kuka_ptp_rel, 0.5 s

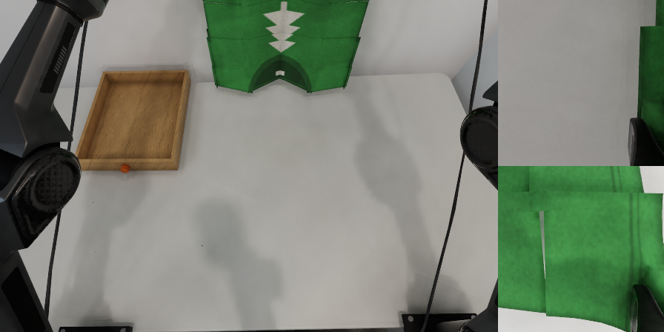R joints 16 124 -160 -9 59 -80, 559 -192 487, 95 7 -30, 30 -3 95, 12. L joints -25 120 -136 18 25 72, 584 62 482, 96 -26 -8, -8 1 -100, 12. Camera 17 6 621, 49 2 -87, -3 -100 -4

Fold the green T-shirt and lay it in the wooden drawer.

R: PTP_REL {A1 0.83, A2 -3.63, A3 4.86, A4 -0.12, A5 7.10, A6 1.47}
R: GRIP(0.0)
L: PTP_REL {A1 -1.52, A2 -3.57, A3 2.69, A4 -0.11, A5 10.35, A6 -1.06}
L: GRIP(0.0)
